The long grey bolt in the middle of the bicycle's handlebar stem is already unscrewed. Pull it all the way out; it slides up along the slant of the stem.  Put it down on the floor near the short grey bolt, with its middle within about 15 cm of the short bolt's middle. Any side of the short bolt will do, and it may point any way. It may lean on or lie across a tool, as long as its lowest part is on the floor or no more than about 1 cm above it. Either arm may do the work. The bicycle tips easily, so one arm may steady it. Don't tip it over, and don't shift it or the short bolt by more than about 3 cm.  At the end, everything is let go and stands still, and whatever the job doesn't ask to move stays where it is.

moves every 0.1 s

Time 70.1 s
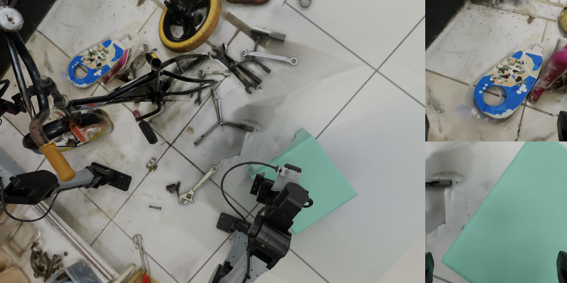C580 R518704224514590541596499470098 L296701300526555580595500469098

L503489498502499501460
L506478497503498501460
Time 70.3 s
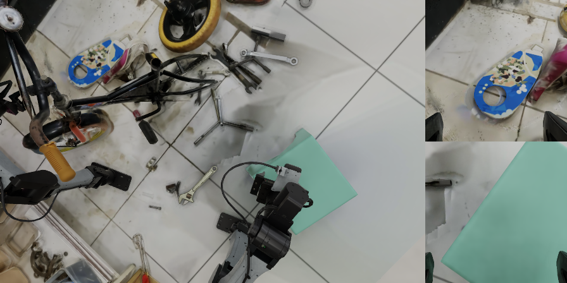C580 R518704224514590541596499470098 L296701300526555580595499470068

L515461487506497503460
L523444478510496505471
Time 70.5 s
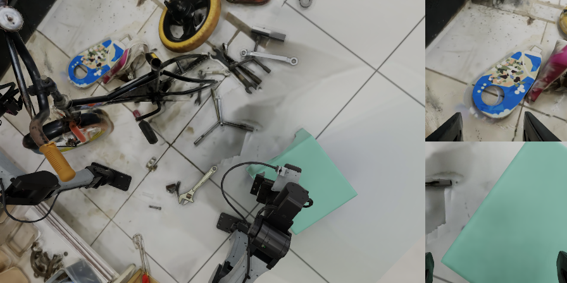C580 R518704224514590541596499470098 L298698299524554580596499472040

L535433461514496508483
L541432448516495509500
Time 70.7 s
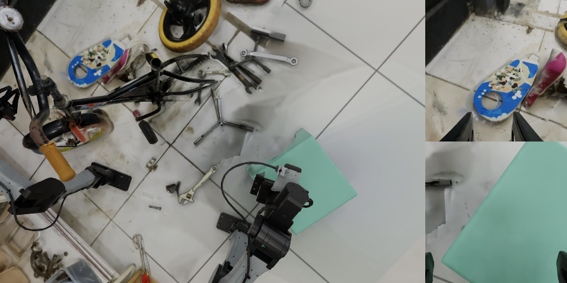C580 R518704224514590541596499470098 L302690295521551583596504473030

L547445439516495507500
L548460436515495505500
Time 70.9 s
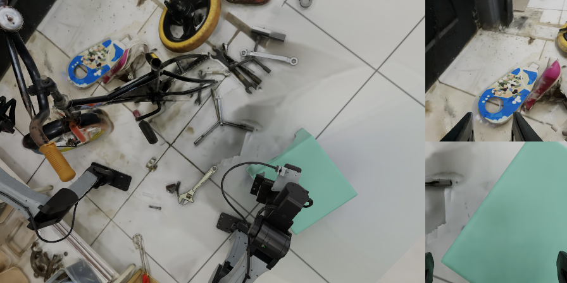C580 R518704224514590541596499470098 L311677281513542590597515479030

L552472439514495503500
L555475442515495503500
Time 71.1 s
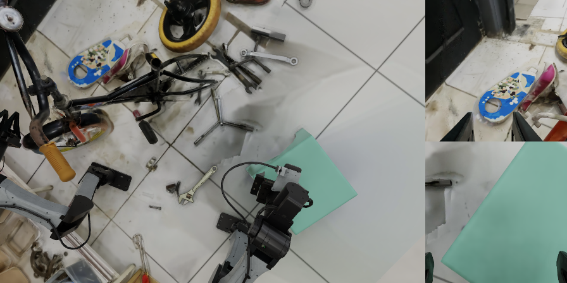C580 R518704224514590541596499470098 L319673271507536593597520485030

L562476447516494503500
L568475452517493504500
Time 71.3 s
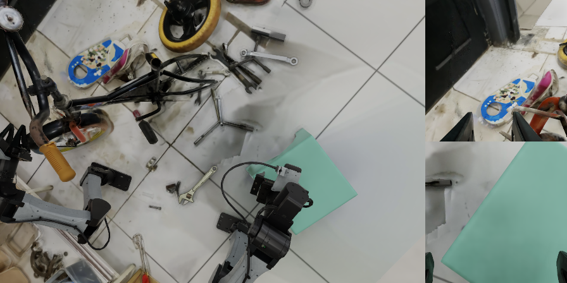C580 R518704224514590541596499470098 L330668261501526596596527492030

L573478460516492504500
L573481467514489503500
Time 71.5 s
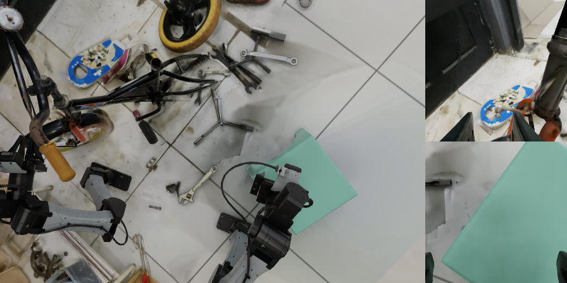C580 R518704224514590541596499470098 L340666253491519598596528503030

L580478480515490508500
L590478486515492512500
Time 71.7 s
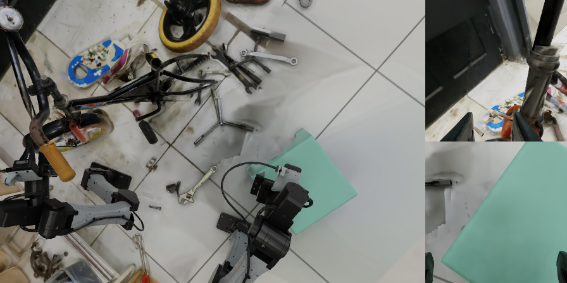C580 R518704224514590541596499470098 L353662250482511598593534513030

L593485494514491511500
L591491501513490509500
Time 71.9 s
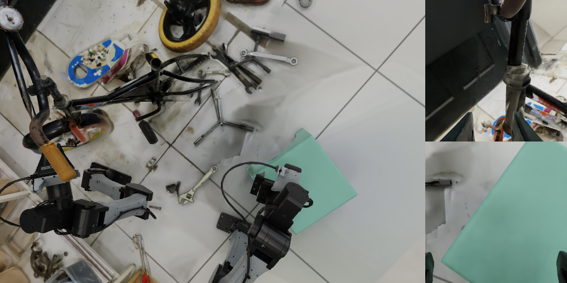C580 R518704224514590541596499470098 L368659249475501597588542522030

L588496507513490508500
L586498511514490508500
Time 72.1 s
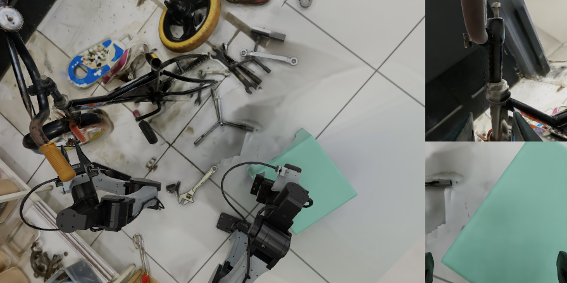C580 R518704224514590541596499470098 L379658249470494595584546529030

L580489518517491507500
L573478523520491508500
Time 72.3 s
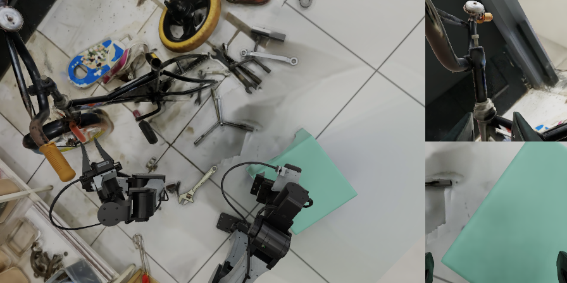C580 R518704224514590541596499470098 L397655253466481592575554539030

L541473541519488502500
L511470556518485497500
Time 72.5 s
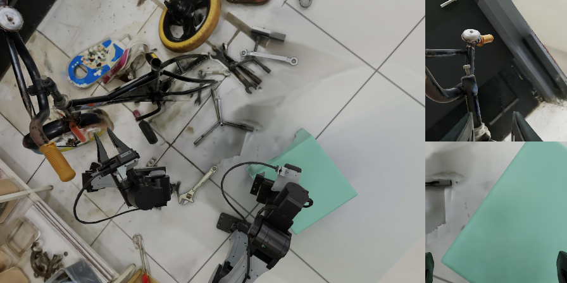C580 R518704224514590541596499470098 L407651261463471588567558547030

L482473560516483492500
L466473555514485490500
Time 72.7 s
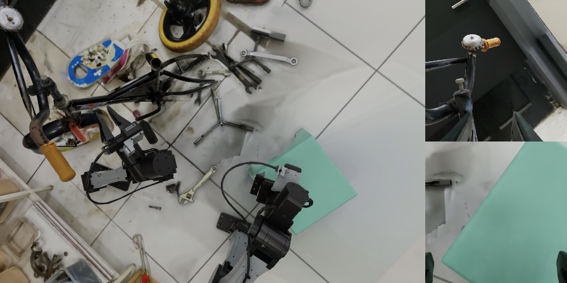C580 R518704224514590541596499470098 L406650274454466582560556557030

L460474539512488489500
L461476530511490490500
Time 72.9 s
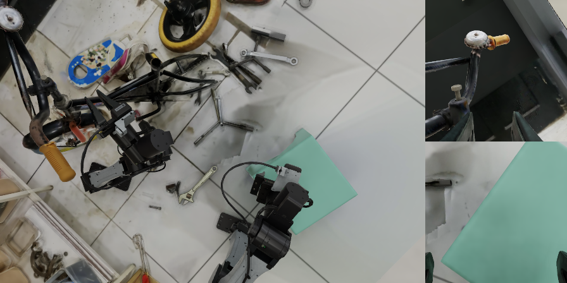C580 R518704224514590541596499470098 L402648280448465578558553562030

L469481520509492493500
L475485515507494496500
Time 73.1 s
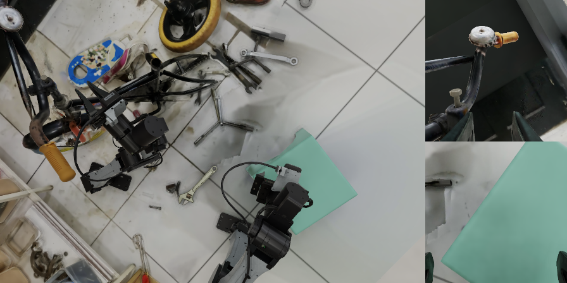C580 R518704224514590541596499470098 L396646286442465574556549567030

L484488506505497498500
L488489500505498497500
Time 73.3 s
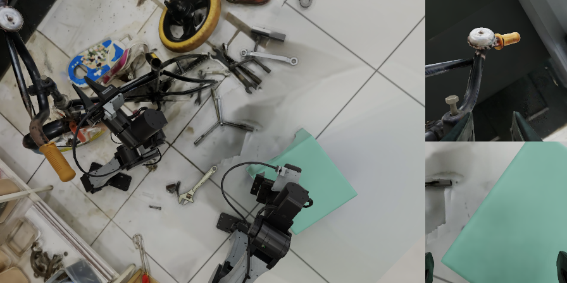C580 R518704224514590541596499470098 L395645288442464573555549568030

L489491495505499496500
L490491496504499498500
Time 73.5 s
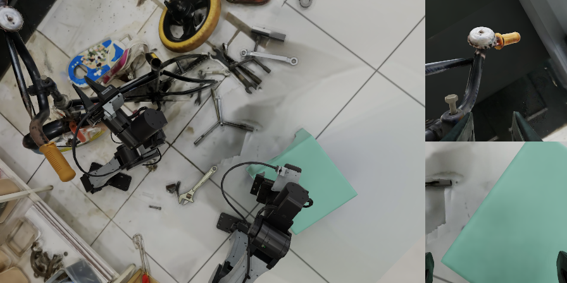C580 R518704224514590541596499470098 L395645288442464573555548568030

L490491495504499498500
L489491495504498497500
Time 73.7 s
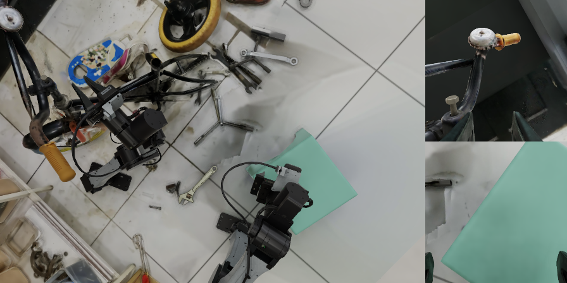C580 R518704224514590541596499470098 L395645288442464573556548568030

L489492495504498497500
L491491496503498499500
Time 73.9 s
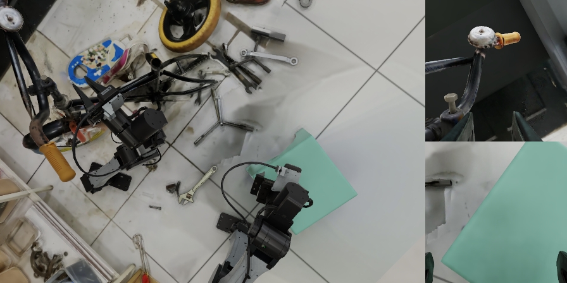C580 R518704224514590541596499470098 L395645288441464573556547568030

L490490495503498499500
L490490495503498499500
L490490495503498499500
L490490495503498499500
L490490495503498499500
L490490495503498499500
L490490495503498499500
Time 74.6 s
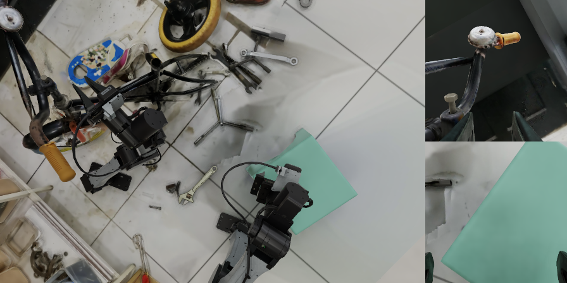C580 R518704224514590541596499470098 L395645288441464573556547568030

L490490495503498499500
L492492496
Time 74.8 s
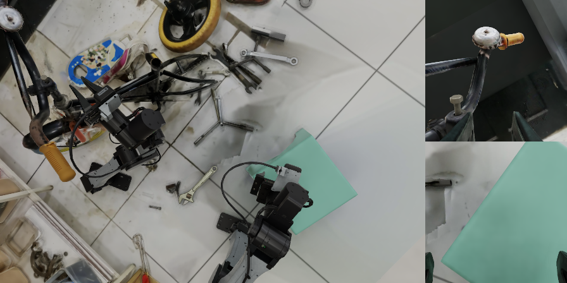C580 R518704224514590541596499470098 L394644287441464572556545569030

L495495498
hold
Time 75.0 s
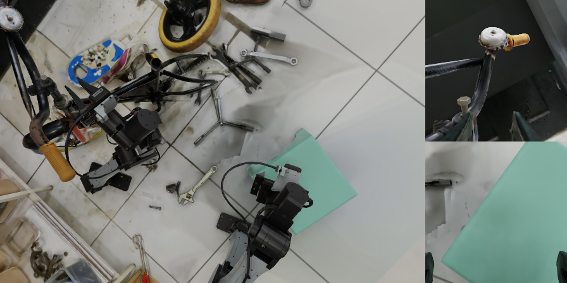C580 R518704224514590541596499470098 L392642287440463571556544570030

L502501501
L502501501
L502501501
L502502501
L502502501
L502502501
L496498501
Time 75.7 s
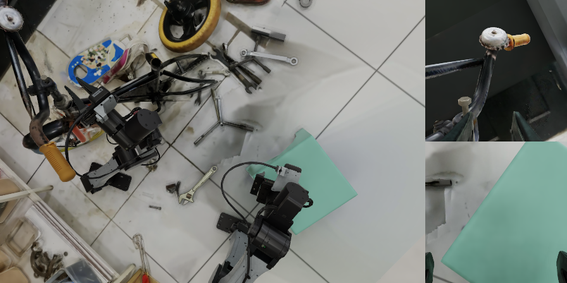C580 R518704224514590541596499470098 L392642287440463571556544571030

L491495501500498499500
L481493501501496497500
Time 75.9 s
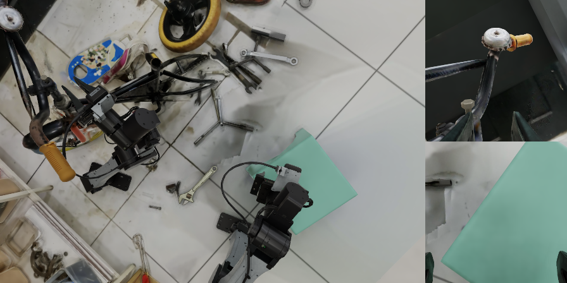C580 R518704224514590541596499470098 L391641287439463570555544571030

L478490502501495497500
L476490503500494498500
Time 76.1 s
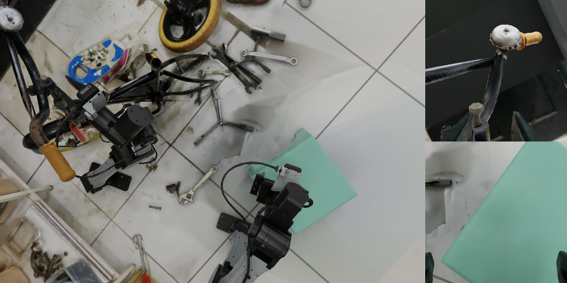C580 R518704224514590541596499470098 L387640287436464568554542573030

L478493505500494499500
L483497507499494500500
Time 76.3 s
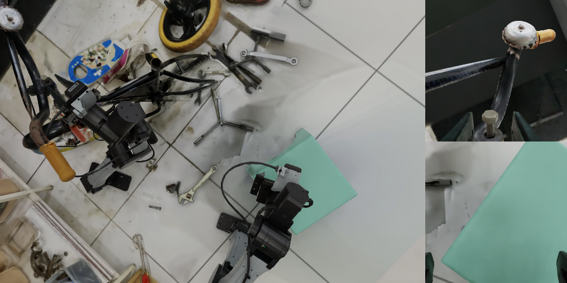C580 R518704224514590541596499470098 L382637287432464565552540576030

L488500508499495501500
L492501507499496501500
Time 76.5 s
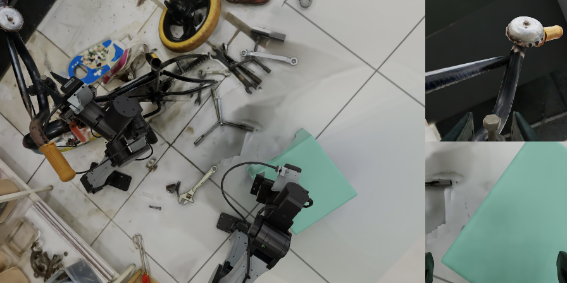C580 R518704224514590541596499470098 L380637289431464563550540577030

L493501505499497501500
L495501504
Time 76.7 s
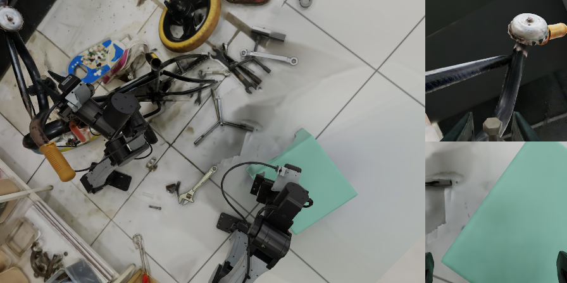C580 R518704224514590541596499470098 L378637290430464561548540578030

L497501503499498501500
L498503502
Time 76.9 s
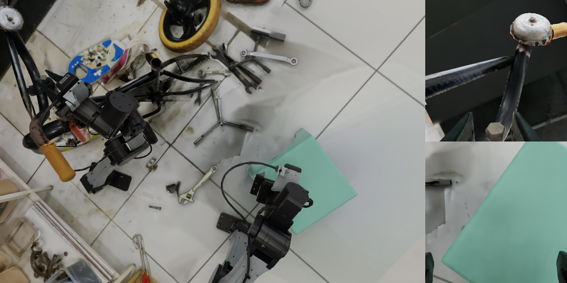C580 R518704224514590541596499470098 L377637290429464561547540579030

L501503503
L502502502
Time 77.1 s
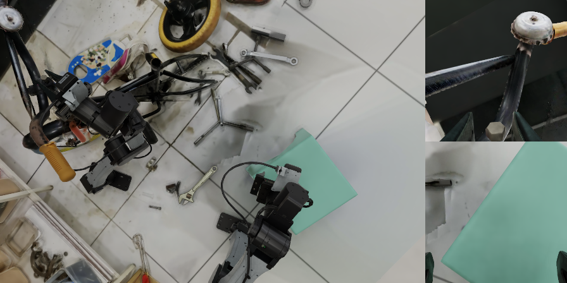C580 R518704224514590541596499470098 L377637290429464560547540579030

L503502502
L503502502
L503502502
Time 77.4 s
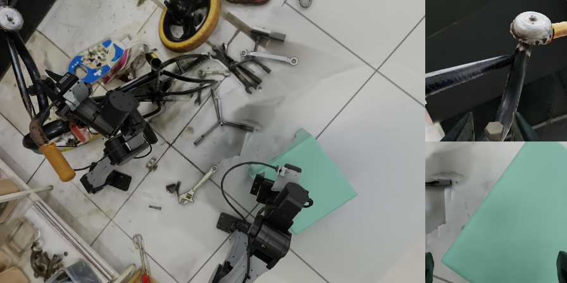C580 R518704224514590541596499470098 L377637290429464560547540579030

L502502502
L502502502
L502502501
L502502501
L502502502
L502502502
L502502501
L502502501
L502502502
L502502502
L502502501
L502502502
L502502502
L502502501
L502502501
L502502501
L502502501
L502502502
L502502502
L502502501499500500495
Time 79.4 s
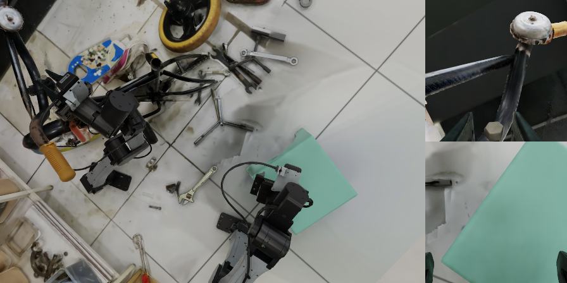C580 R518704224514590541596499470098 L377637290429464560547540579029

L502502501499500500495
L502501502499500501490
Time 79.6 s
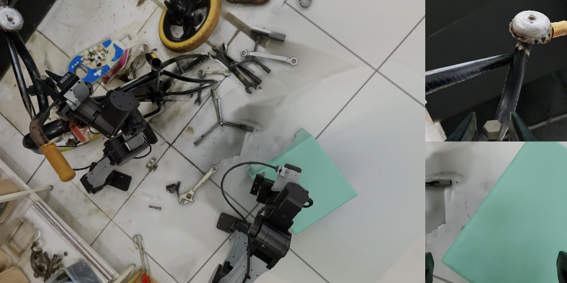C580 R518704224514590541596499470098 L377637290429464560547540579024

L502501501499500501490
L501501501500500500490
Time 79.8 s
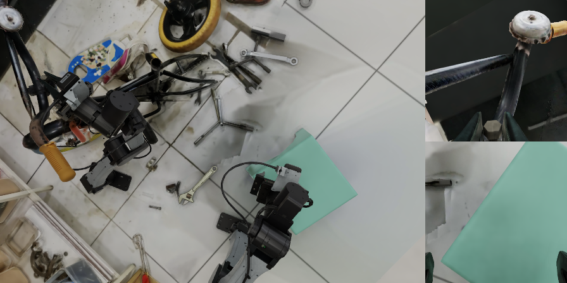C580 R518704224514590541596499470098 L377637290429464560547540579016

L501501501500500500491
L502501501499500501493
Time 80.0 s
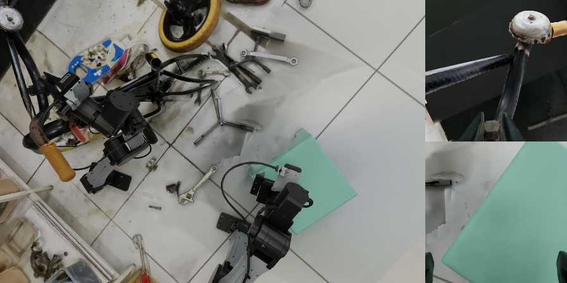C580 R518704224514590541596499470098 L377637290429464560546540579014

L501501501499500501493
L501501501499500501495
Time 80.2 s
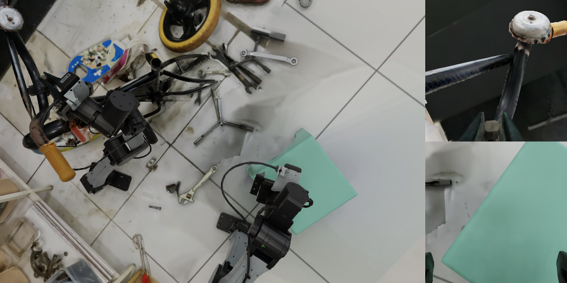C580 R518704224514590541596499470098 L377637290429464560546540579013

L501501500500500500505
hold
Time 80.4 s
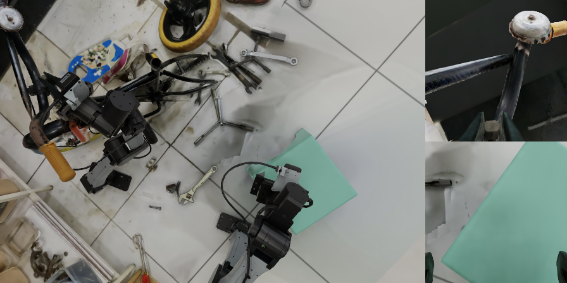C580 R518704224514590541596499470098 L377637290429464560546540579013

hold
L502498501501500502500
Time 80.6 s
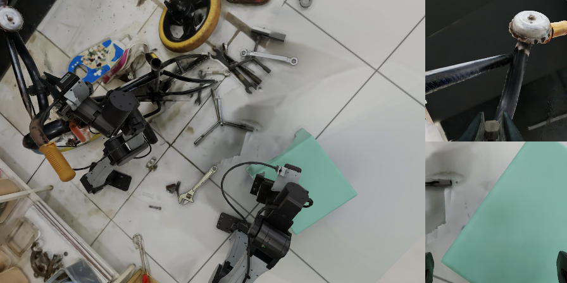C580 R518704224514590541596499470098 L377637290429464560546540579014

L503496502502499504500
L504492502505497506500
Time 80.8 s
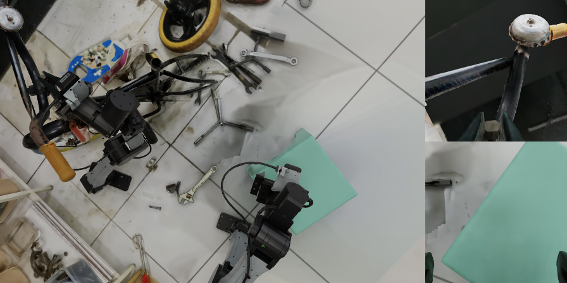C580 R518704224514590541596499470098 L377636290429463561547540579014

L506490502508495509500
L510485504510494513500
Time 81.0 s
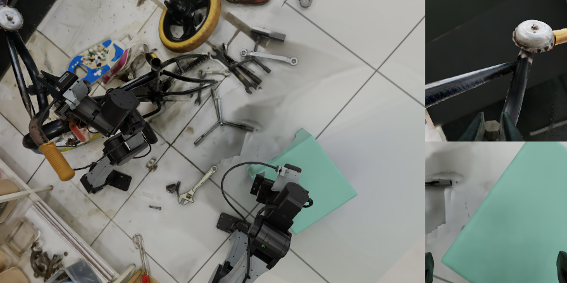C580 R518704224514590541596499470098 L377635290429461559546539580014

L513482505511494516500
L515480505512495517500
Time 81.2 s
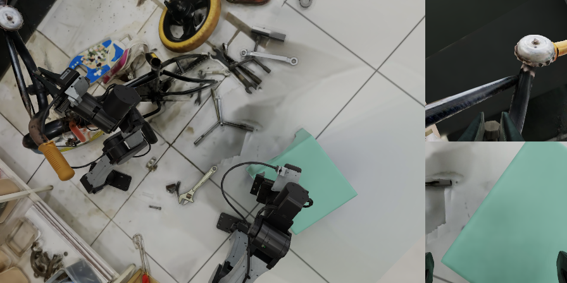C580 R518704224514590541596499470098 L379631292432453556540541582014

L516480504512497516500
L516480503511500513500
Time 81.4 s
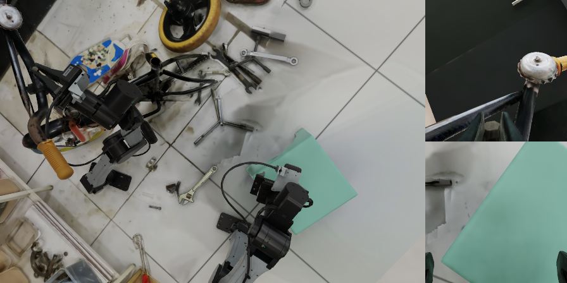C580 R518704224514590541596499470098 L380628292434448554537541584014

L517480503510502512500
L517479503508505510500
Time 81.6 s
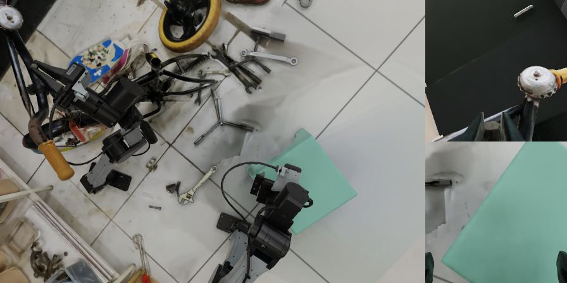C580 R518704224514590541596499470098 L383625293439441553534540585014

L517478503507508509500
L516476502505511507500
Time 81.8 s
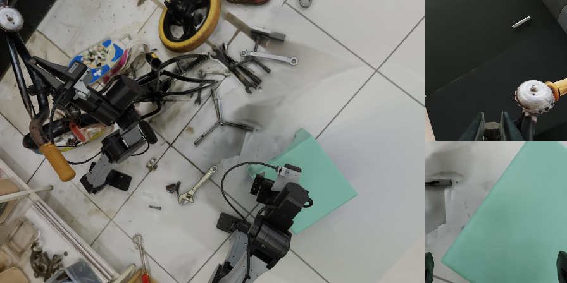C580 R518704224514590541596499470098 L385621295444437554535541584014

L516476501505512505500
L517477498504514504500
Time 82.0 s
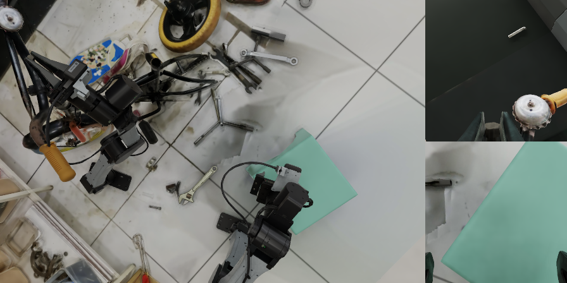C580 R518704224514590541596499470098 L387618296449436557538543582013

L519477497504516503500
L518477493504517502500
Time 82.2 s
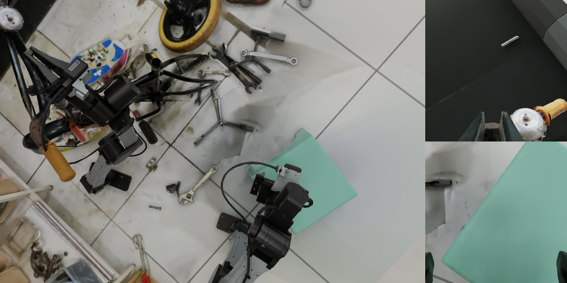C580 R518704224514590541596499470098 L390615297455435561541546579013

L519478490505518501500
L517478487505518500500
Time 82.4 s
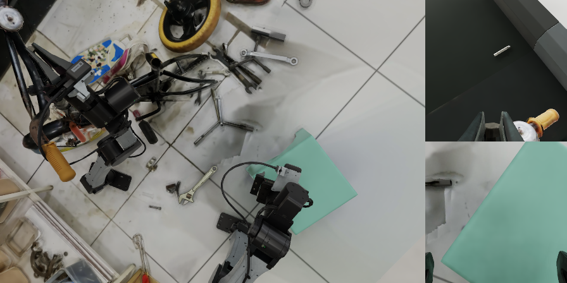C580 R518704224514590541596499470098 L394612297463434565545549575013

L514479484505518498500
L508481484505515495500
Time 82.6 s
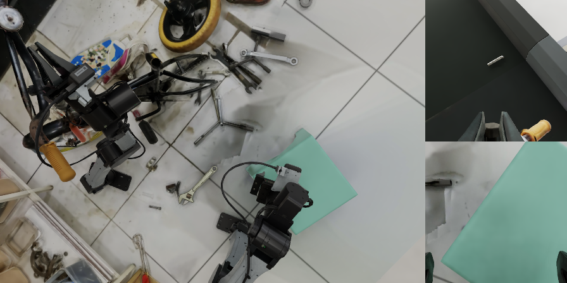C580 R518704224514590541596499470098 L397611297468434567548550572013

L504482484504513494500
L504486488503510496500
